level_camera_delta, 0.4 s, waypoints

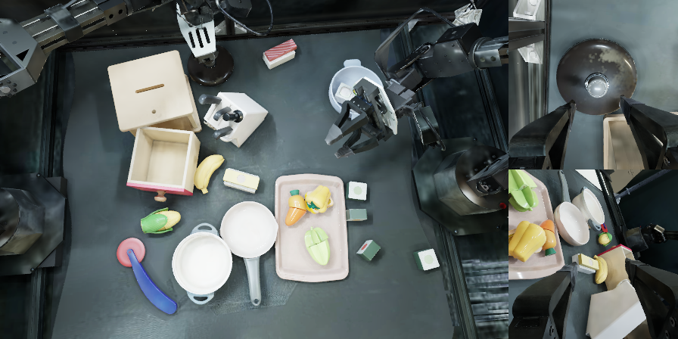R 156 568 187, -72 25 -65, -50 -83 23, 48. L -107 648 439, 11 99 6, 28 2 -96, 46. Camera 714, 1 97 24, 100 -1 0

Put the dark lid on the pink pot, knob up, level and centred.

R500500500500500500501 L506538500499500499501
